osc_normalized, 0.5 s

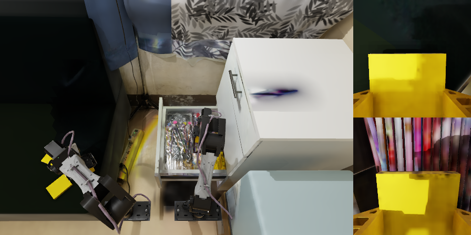R 432 -219 237, 19 -1 -98, -14 -99 -2, 60. L 167 355 443, 25 16 -95, 58 -81 2, 60. Camera -117 -44 1299, 54 -2 -84, 0 -100 2

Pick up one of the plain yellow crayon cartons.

[-0.019, -0.017, -0.029, -0.001, 0.034, -0.491, 0.00, 0.037, -0.194, 0.113, -0.105, -0.080, 0.090, -0.01]
